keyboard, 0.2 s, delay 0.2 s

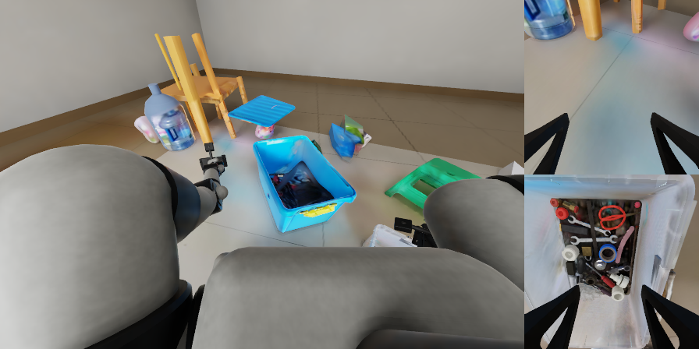R 533 558 167, 0 100 -2, 59 1 80, 67. L -280 550 655, -22 47 85, 97 0 25, 89. Base. Camera 764, -1 71 70, 100 1 0

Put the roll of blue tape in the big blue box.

R> d2 f4 s6 x1 L> a2 f4
